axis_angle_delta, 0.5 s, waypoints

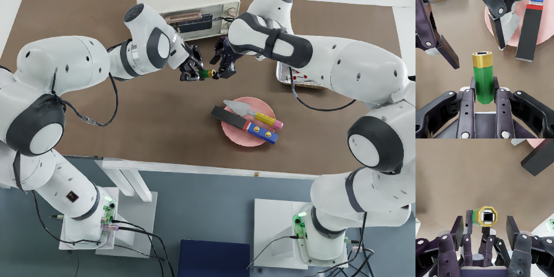R 425 2 158, -10 46 -88, -98 -20 0, 56. L 427 45 121, 3 -53 -85, -98 17 -14, 27. Camera -223 -1 1111, 38 1 -92, 7 -100 2

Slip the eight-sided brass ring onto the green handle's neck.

right position: 0.1 -0.3 0.3; rotation: -0.01 -0.61 -0.79 0.4; gripper: 5.6
left position: 0.0 0.0 0.1; rotation: 0.38 0.10 -0.92 0.9; gripper: 0.0
